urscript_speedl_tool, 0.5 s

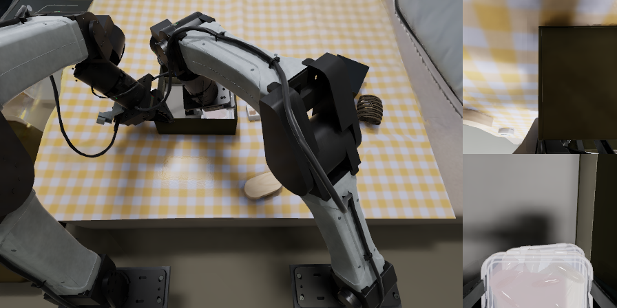R -38 500 352, 18 96 22, 98 -20 6, 69. L -143 467 297, 53 84 -3, -4 6 100, 2. Camera 551, 0 91 41, 100 0 0

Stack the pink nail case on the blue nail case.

speedl(in_tool([0.001, -0.001, 0.000, 0.00, 0.00, 0.00]), a=5) # right
rq_move(103) # right
speedl(in_tool([0.000, 0.000, 0.000, 0.00, 0.00, 0.00]), a=5) # left
rq_move(255) # left
